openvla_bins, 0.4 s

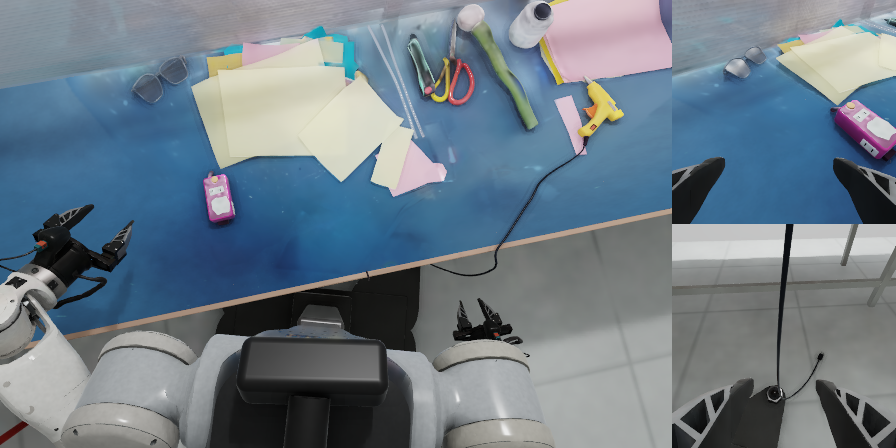R 362 219 1103, -11 -69 71, 99 -12 5, 50. L -443 -9 792, 29 -64 71, 92 38 -3, 82. Camera 929, 3 -13 -99

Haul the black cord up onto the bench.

121 109 146 138 126 148 138 128 128 128 128 128 128 255
